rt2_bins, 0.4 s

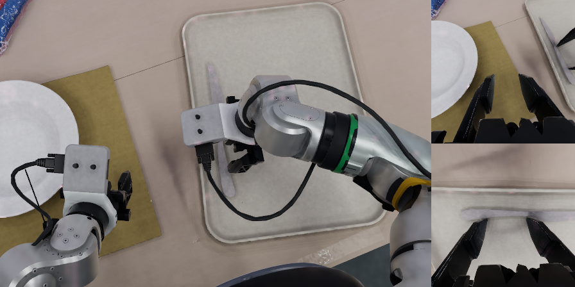R 295 -68 15, 5 25 -97, 99 -14 1, 65. L 292 108 60, 66 -26 -70, -36 -93 0, 40. Camera 89 19 689, 31 -10 -95, -30 -95 0

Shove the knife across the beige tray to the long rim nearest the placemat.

0 130 137 128 129 128 129 51 128 128 128 128 128 128 128
